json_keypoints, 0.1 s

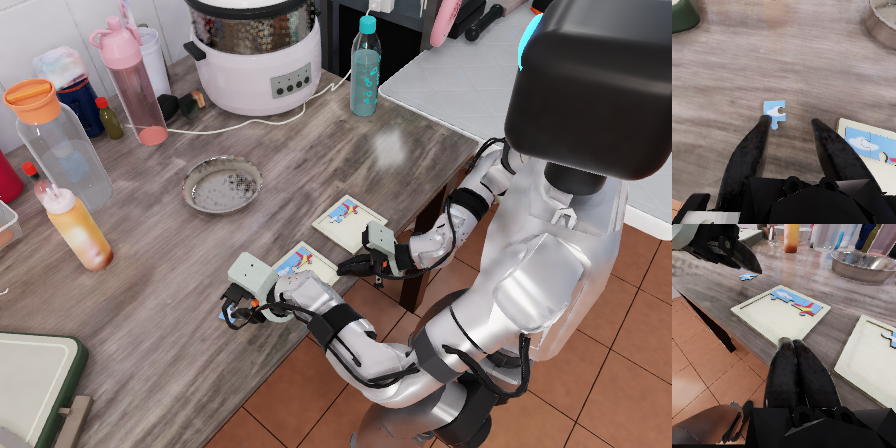R 276 30 12, 83 42 -36, 45 -89 0, 0. L 387 179 29, 73 3 -68, 3 -100 -1, 43. Camera 57 466 741, 30 -56 -78, -88 -47 0
{"right": {"points": [176.0, -20.2, 55.6, 271.4, 39.0, 12.0, 280.4, 21.1, 12.0]}, "left": {"points": [298.8, 175.9, 110.6, 387.8, 147.3, 28.9, 385.9, 210.7, 29.2]}}

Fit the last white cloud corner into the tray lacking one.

{"right": {"points": [175.7, -21.2, 55.5, 269.4, 38.6, 9.2, 278.7, 20.8, 9.3]}, "left": {"points": [302.5, 188.8, 106.3, 395.6, 164.9, 27.7, 390.2, 228.6, 27.9]}}
